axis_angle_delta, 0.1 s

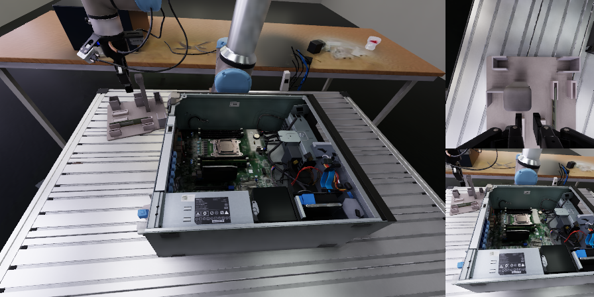R 106 -371 123, 0 0 -100, 96 27 0, 19. Camera 732 -108 506, -65 10 -75, 7 100 7

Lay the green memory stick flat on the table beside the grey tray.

position: 1.8 -0.2 -1.3; rotation: -0.95 -0.15 -0.27 0.1; gripper: 2.0
